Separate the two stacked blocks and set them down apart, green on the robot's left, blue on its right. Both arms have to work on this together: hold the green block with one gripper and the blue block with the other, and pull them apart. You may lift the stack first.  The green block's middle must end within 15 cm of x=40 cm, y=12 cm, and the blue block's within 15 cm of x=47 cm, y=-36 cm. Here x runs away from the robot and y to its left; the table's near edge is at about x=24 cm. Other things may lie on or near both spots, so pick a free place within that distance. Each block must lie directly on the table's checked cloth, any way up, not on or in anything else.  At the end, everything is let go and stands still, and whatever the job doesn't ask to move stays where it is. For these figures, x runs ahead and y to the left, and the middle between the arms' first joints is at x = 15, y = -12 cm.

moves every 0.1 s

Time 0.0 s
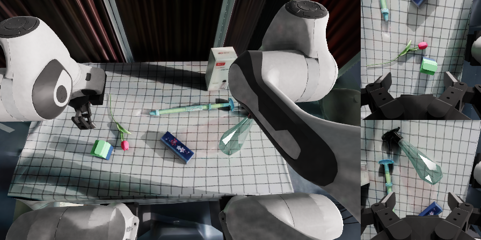C566 R559645329499600498508498400085e566559213 L435645321497600500504500400085e441560203

R486505501500500506500 L495509497500502500500
R471510503499500512500 L490518494500503500500
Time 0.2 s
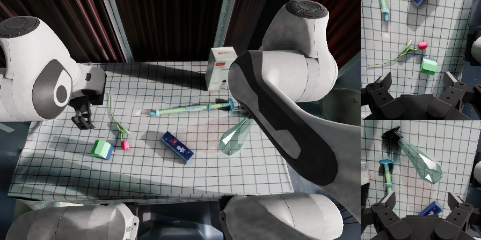C566 R557645329497600498507499400085e567559213 L435645321497600500503500400085e441560203

R462514504499500515500 L486525491500504500500
R456520505499499518500 L482533488500506500500
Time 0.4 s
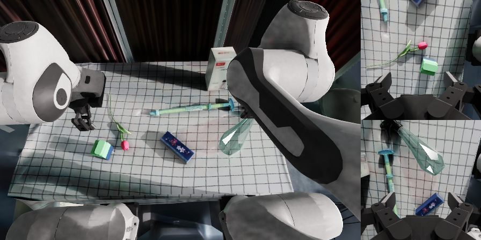C566 R551645330489599499507499400085e568559213 L434648321498600500502500400085e441560203

R454524506498498519500 L478537486500507500500
R456525506498498519500 L477537485500507501500
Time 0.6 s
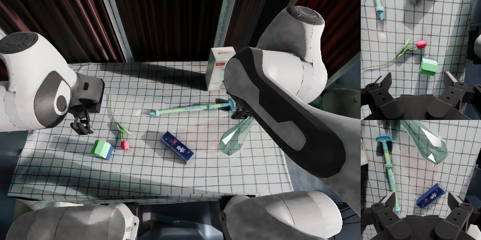C566 R544648330480598498507500400085e570558215 L432653319499600500499500400085e440560203

R456526506498498519500 L477538485500507501500
R455525506498498519500 L478538485500507501500
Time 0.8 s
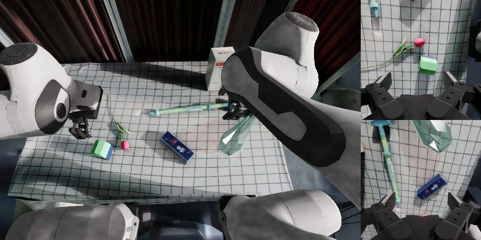C566 R537650331470595497507500400085e571557218 L429657318500600500496500400085e440560203

R456524506498498518500 L479537485500507501500
R456524506498499518500 L479539486499508501500
